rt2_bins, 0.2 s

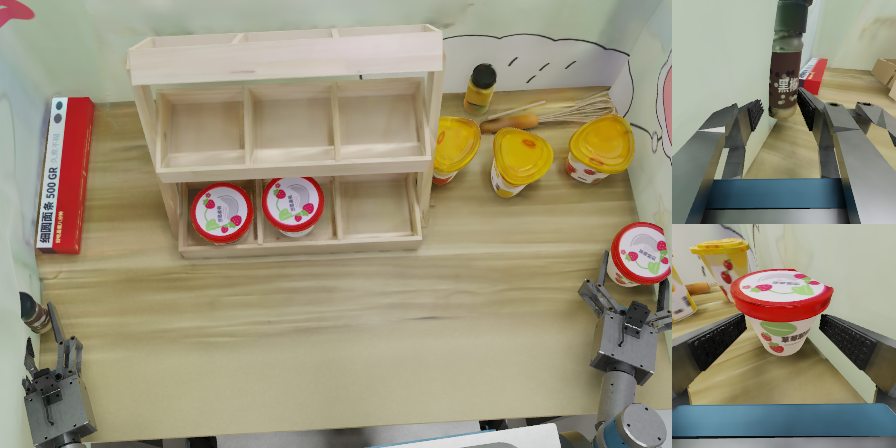R 339 -492 47, 80 -46 -39, -50 -87 -1, 92. L 387 472 50, 93 27 -25, 27 -96 0, 41. Camera 59 40 1277, 32 -5 -95, -14 -99 0

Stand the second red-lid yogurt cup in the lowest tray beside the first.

0 130 127 127 128 128 128 0 128 128 128 128 128 128 159
